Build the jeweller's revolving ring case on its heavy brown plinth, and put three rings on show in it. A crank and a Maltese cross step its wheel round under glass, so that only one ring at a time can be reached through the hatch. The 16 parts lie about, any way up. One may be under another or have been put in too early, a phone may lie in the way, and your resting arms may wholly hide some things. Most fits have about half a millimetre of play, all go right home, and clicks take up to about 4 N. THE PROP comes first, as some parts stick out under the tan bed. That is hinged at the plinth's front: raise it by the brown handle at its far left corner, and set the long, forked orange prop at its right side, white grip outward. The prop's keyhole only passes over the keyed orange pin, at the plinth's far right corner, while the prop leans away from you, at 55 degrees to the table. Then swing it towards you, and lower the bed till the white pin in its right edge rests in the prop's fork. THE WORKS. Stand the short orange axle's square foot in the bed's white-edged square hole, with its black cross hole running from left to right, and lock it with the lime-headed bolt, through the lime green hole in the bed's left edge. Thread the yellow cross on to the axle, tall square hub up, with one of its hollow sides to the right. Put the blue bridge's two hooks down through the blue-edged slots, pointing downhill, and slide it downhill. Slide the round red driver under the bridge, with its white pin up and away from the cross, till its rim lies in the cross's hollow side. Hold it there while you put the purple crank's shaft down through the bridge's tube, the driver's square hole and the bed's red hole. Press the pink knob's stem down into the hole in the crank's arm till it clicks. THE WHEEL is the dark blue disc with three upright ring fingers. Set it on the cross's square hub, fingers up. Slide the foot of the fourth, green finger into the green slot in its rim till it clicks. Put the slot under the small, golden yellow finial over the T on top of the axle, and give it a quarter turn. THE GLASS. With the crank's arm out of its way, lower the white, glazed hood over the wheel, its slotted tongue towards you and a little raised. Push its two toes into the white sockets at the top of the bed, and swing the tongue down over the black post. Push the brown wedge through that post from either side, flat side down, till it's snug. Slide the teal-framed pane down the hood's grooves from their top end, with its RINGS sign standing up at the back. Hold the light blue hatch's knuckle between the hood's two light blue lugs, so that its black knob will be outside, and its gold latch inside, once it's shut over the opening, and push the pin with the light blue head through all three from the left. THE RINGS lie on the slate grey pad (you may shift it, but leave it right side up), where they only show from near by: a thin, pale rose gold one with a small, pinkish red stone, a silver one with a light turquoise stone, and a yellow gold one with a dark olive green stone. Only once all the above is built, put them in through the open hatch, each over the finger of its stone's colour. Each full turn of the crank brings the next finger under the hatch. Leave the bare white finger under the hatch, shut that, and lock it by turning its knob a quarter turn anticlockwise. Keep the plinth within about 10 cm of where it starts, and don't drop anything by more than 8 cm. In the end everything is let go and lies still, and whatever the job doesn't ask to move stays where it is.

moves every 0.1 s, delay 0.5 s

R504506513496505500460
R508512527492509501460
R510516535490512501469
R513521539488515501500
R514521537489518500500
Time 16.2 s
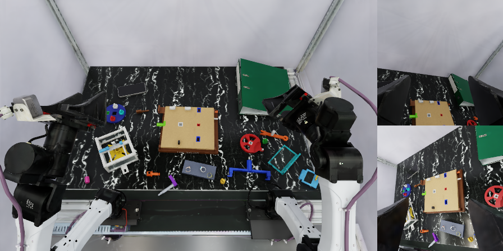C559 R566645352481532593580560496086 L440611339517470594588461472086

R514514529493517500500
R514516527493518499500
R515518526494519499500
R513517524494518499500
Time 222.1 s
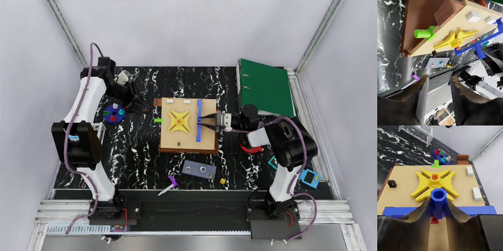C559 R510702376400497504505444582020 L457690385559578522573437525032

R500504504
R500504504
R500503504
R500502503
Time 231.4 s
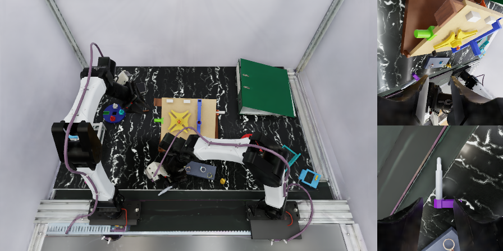C559 R481729320449576460444506583044 L457690385559578522573437525032

hold
hold
R502500499
hold
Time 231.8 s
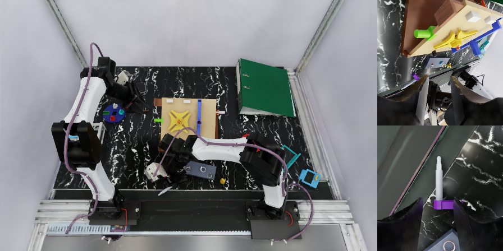C559 R481731320450577460444508583044 L457690385559578522573437525032

R502501499
hold
hold
R498505497500501499482
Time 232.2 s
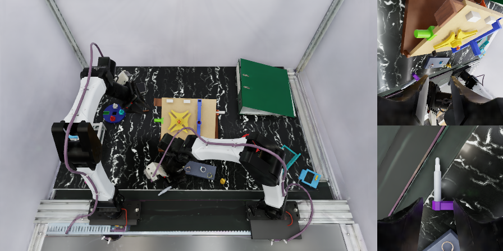C559 R480731320450577460444507583044 L457690385559578522573437525032

R495508495500501498482
R494510494500502498486
R492512495
R491510498501503499500
R490509500501503500500
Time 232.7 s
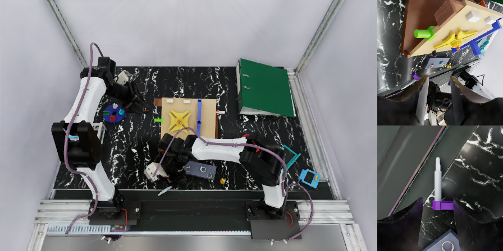C559 R480731320450577460444507582042 L457690385559578522573437525032

R491507501501503500500
R490506501500503501500
R489506501500503502500
R489504501501503502500
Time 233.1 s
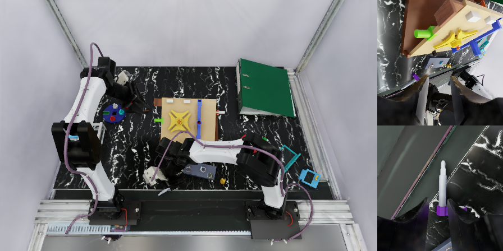C559 R480733318453578459443508582027 L457690385559578522573437525032

R490503502501503502500
R492502502500502502500
R493501503500502502500
R494501504
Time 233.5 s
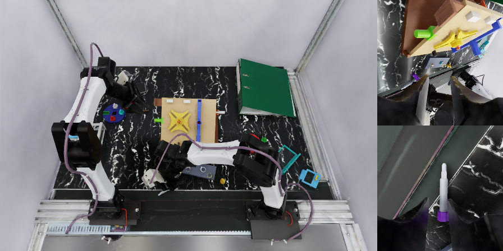C559 R479736316454579459443509582027 L457690385559578522573437525032

R494500503
R495500503
R496500502
R497499501
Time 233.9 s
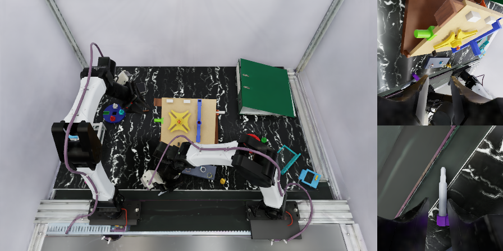C559 R478736316454579460443508582027 L457690385559578522573437525032

hold
hold
hold
hold
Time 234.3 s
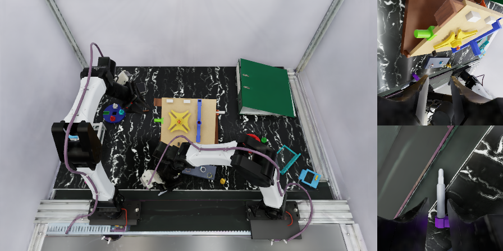C559 R477737316453579460444508583027 L457690385559578522573437525032

hold
R499503499
R498505498
R496507497501500500500
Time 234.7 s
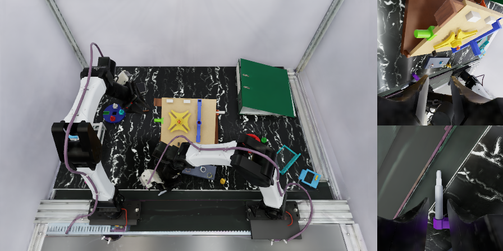C559 R476736316452578461445507583027 L457690385559578522573437525032

R496507497
R495506497
R497504498
R499504500
R500503501
R501502500
R501502500
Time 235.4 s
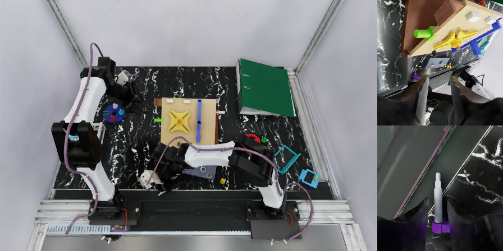C559 R475738316452578461445507583027 L457690385559578522573437525032

R501502500
R501502500
R502502500
R502502499
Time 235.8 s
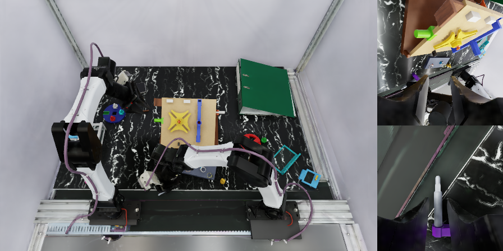C559 R475739316451578461445507583027 L457690385559578522573437525032

R502502499
R502502499
R502502499
R502502499
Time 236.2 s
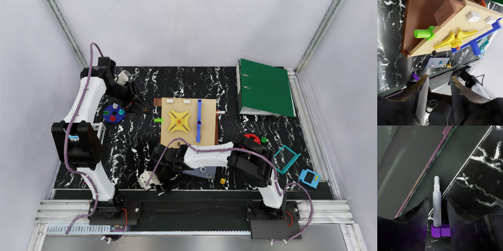C559 R474739316451578462445506583027 L457690385559578522573437525032

R502501499499500499474
R502501499499500499474
R502501499499500499484
R502501499499500499490
R502501499499500499490
R502501499499500499490
R501497500500500500490
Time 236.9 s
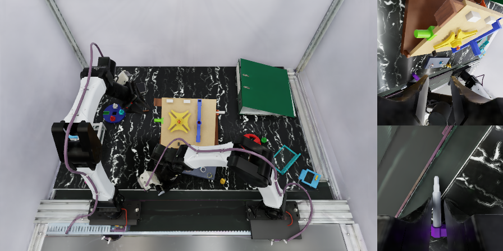C559 R474739316451578462445506583014 L457690385559578522573437525032

R500492500
R500478500
R501465500
R500465501
R497467502
R496472502502500504490
R496476501502500504490
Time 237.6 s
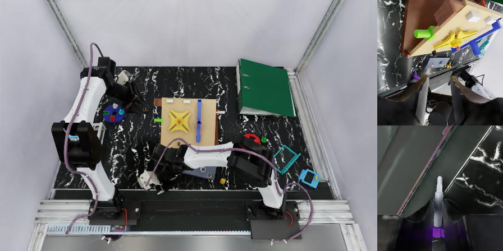C559 R474739316451579462445506583011 L457690385559578522573437525032

R494476502502500505490
R494476503502500505490
R493478503502500505490
R493483502502500504490
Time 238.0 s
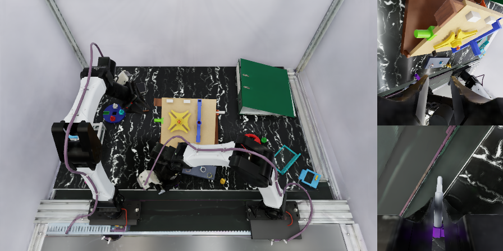C559 R476736315454580461445510583011 L457690385559578522573437525032

R497493501
R501502500
R503506500
R502506500
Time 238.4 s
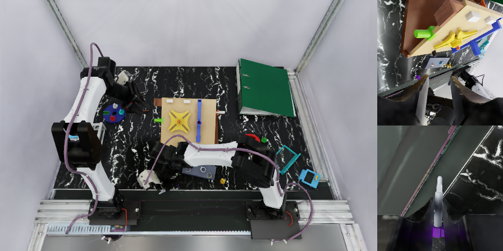C559 R476733315454579461445509583011 L457690385559578522573437525032

R501505500
R501505500
R501505500
R501505500
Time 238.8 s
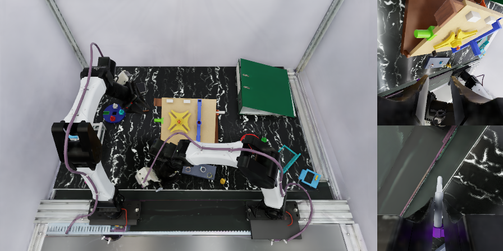C559 R474729316451578462445506583011 L457690385559578522573437525032

R501505500
R501505500
R501504500
R506499513500507496490
R511494526500514494490
R511494525500514494490
R513490532499518493490
R514486535499521493490
R517483536498524492490
R520482536497526491490
R521481533497527491490
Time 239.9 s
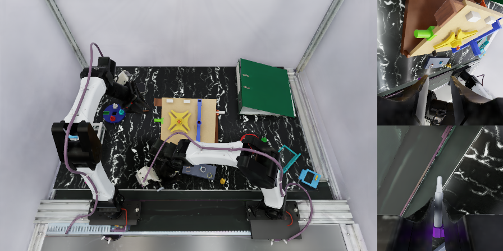C559 R476729318452580464449508586011 L457690385559578522573437525032

R521479530496528492490
R521478527496528493490
R521476526496528493490
R520473525497528494490
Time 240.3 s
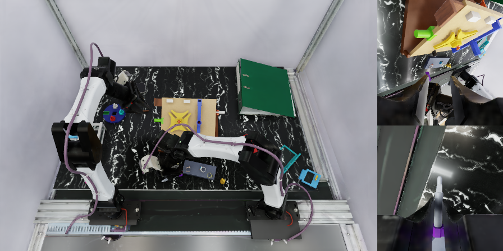C559 R480728326453584472467513593011 L457690385559578522573437525032

R518471524497528495490
R518472522497529495490
R519473520496529495490
R518473519496529496490
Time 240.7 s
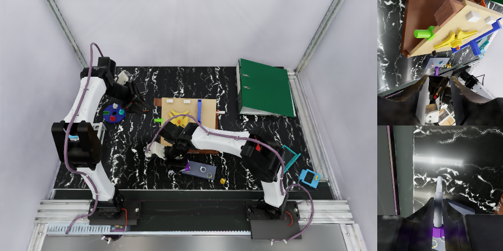C559 R487728334457588479493520598011 L457690385559578522573437525032

R518473518496529496490
R517473518496529497490
R516472517496530497490
R515472516497530498490
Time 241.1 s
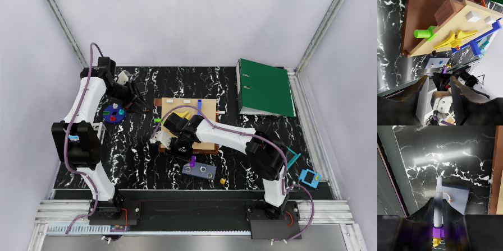C559 R492724339460590486520524595011 L457690385559578522573437525032

R515472516497530498490
R513473514497527499490 L506487504502500503516
R512474514498526499490 L512475509503500506516
R510476513498523500490 L516465512505500508513
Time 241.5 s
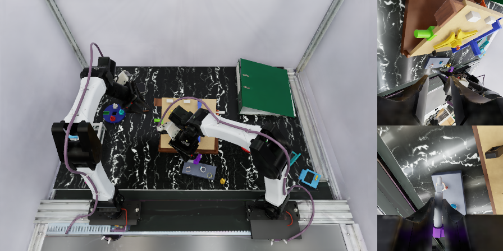C559 R497721343463592490545527585011 L457690385559578522573437525032

R510476512499522500490 L522463509505499511500
R509475512499521500490 L523469500502497514500
R508475512499521501490 L521474496500496515500
R508474513499521501490 L522477491501494516500
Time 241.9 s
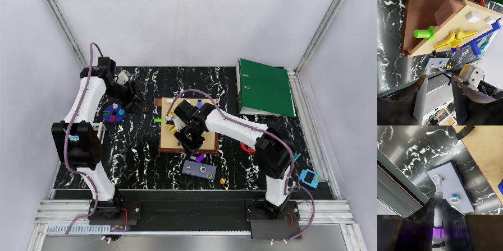C559 R501718346465594495566528569011 L457689386558578523574437525042

R509475512499522501490 L522479488502492517500
R509475512500521501490 L520483485502491517500
R509475512500522502490 L521482483505489518500
R508473513500523502490 L519483482507488518500
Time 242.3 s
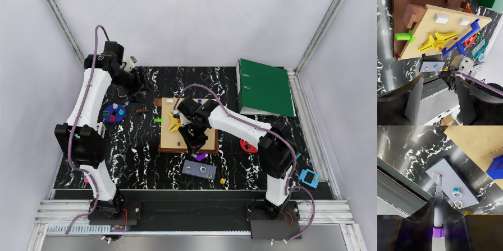C559 R503715347467594498579529554011 L466676389553580530579441517049

R507474513500521502490 L514489484506487516500
R507474514500522502490 L513486482510486515500
R507473514500523503490 L513483481513485514500
R508475512500520503490 L507484485514486512500
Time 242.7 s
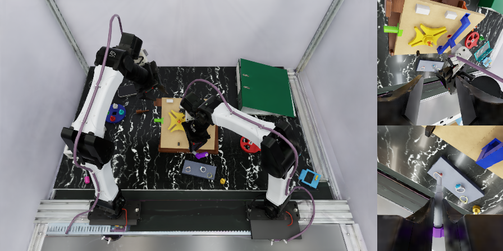C559 R504712349468595500588530537011 L476667385542584535586451515049

R508472514500523503490 L508475482519486509500
R507470515500525504490 L505469481523484506500
R506474513501520503490 L498473487520485505500
R506472514501522504490 L501475486522486502500
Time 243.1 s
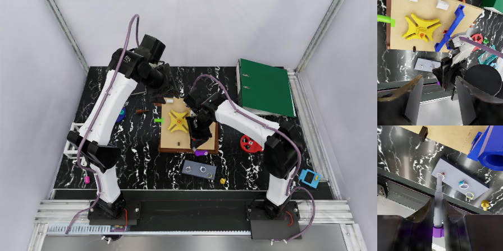C559 R505709351468595503593531519011 L486663377529586542591462517049

R506470515501523505490 L503477489523485501500
R506466518500527506490 L504481487526484500500
R506462520500529508490 L509476485530486496500
R505460521501530509490 L502481491529486493500
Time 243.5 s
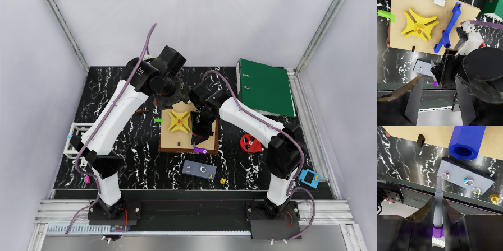C559 R506706353468595506595532500011 L493659368518582554593468518049

R504459520501530510490 L498483497528485491500
R503456521501530511490 L495483507522487491500
R503454522501529512490 L497483511517489493500
R502450523502528514490 L497484514512491495500
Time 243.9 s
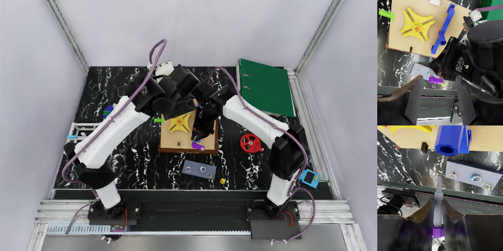C559 R506701356467594510592534480011 L497656359513573567593468517049

R502451521502526514490 L496488512509493497500
R503457517503521512490 L495491509507494499500
R502460515504517512490 L495493507506495499500
R503464513504514511490 L495494506505496500500
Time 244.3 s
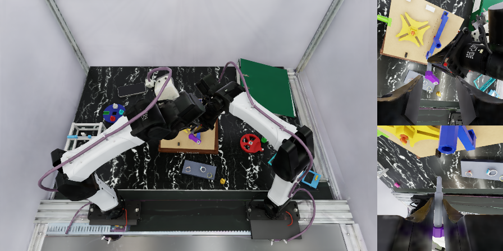C559 R505693361463592517581540457011 L498655353511559580591461516049

R502464514505512510490 L496496504504497500500
R501464514506510510490 L497496502
R500465513507508510490 L498497500
R502471510507506508490 L499499499
